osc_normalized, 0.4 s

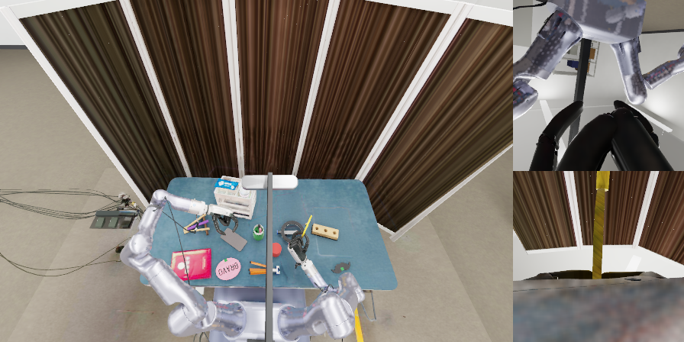R 370 -206 243, 79 -46 40, 50 87 0, 6, tips -11 100 104, -30 104 136, -31 74 86, -43 74 67, -58 71 57. L 294 144 407, -87 -45 -18, 48 -86 -17, 31, tips 20 95 118, 44 117 142, 34 77 77, 47 83 63, 62 81 51. Camera -63 18 1289, 62 2 -79, 3 -100 0

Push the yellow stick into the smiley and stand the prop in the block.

[0.160, -0.174, -0.033, 0.113, 0.198, -0.093, 1.00, 0.000, 0.000, 0.000, 0.000, 0.000, 0.000, 0.000, 0.000, 0.000, 0.000, 0.000, 0.000, 0.000, 0.000, 0.000, 0.000, 0.000, 0.000, 0.000, 0.000, 0.000, 0.23, 0.000, 0.000, 0.000, 0.000, 0.000, 0.000, 0.000, 0.000, 0.000, 0.000, 0.000, 0.000, 0.000, 0.000, 0.000]
